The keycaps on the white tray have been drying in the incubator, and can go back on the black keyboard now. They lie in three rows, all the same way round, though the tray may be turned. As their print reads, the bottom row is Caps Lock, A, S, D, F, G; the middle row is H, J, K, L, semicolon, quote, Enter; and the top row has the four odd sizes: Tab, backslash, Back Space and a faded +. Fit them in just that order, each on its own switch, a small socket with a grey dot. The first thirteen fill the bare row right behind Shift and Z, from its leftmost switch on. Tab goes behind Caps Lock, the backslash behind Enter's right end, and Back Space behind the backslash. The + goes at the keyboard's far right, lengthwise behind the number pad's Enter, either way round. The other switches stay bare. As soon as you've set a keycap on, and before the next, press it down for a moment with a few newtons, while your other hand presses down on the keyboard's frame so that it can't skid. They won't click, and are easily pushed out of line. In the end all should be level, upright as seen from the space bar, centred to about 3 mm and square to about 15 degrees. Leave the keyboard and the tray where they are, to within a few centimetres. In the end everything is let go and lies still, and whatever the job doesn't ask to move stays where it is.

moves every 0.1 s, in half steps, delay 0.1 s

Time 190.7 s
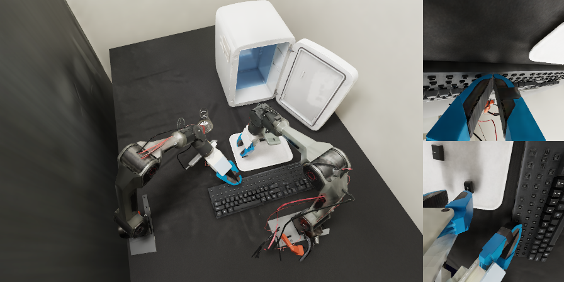C561 R528734360496600505534506406030 L524738323557573463571478567000

R510504473495494496500 L492542498501500509500
R510504478498496497500 L492542498501500509500
R511504482 L492542498501500509500
R512504484 L492542498501500509500
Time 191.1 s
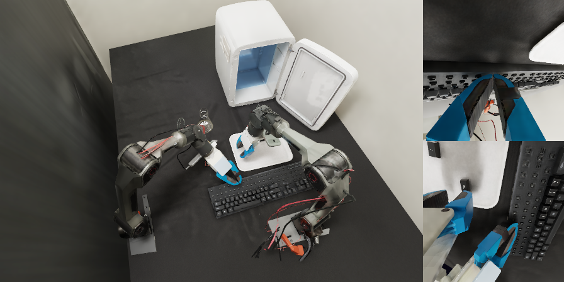C561 R528734357496600504535505407030 L524738323557573463571478567000

R512504489 L492542498501500509500
R510504490 L492544498499500510500
R509502492 L492544498499500510500
R506502494 L492542498501500509500
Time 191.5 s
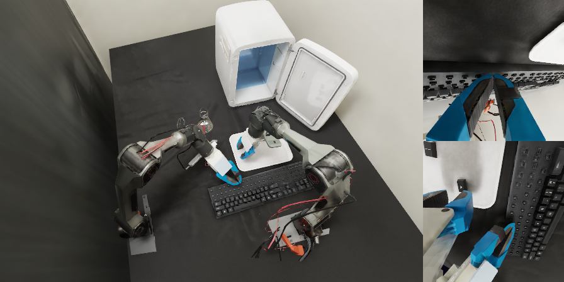C561 R529735356497600504536505407030 L524738323557573463571478567000

R505500497 L492542498501500509500
L492542498501500509500
L492544498501500509500
L492544498501500509500
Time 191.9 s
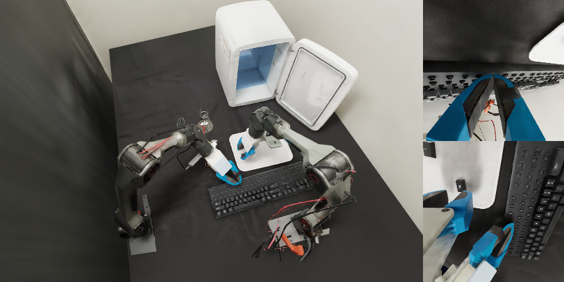C561 R529735356497600504536505407030 L524738323557573463571478567000

L492544498499500510500
R507510500496498498500 L491544496499500510500
R513516502 L492542498501500509500
R513520502 L492542498501500509500
R515522505496500498500 L492544498501500509500
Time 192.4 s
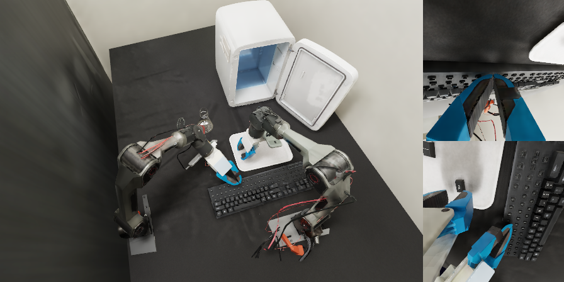C561 R530735355497600503538503408030 L524738323557573463571478567000

R513520506 L491544496499500510500
R509520508496500498500 L492544498499500510500
R509522508 L492544498501500509500
R509522508496498498500 L492542498501500509500
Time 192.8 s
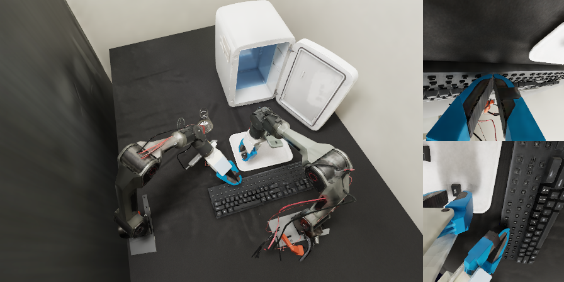C561 R532738355499600500539501408030 L524738323557573463571478567000

R507518508 L492544498501500509500
R505512509 L492544498499500510500
R502508511 L491544496499500510500
R501506509 L492544498501500509500
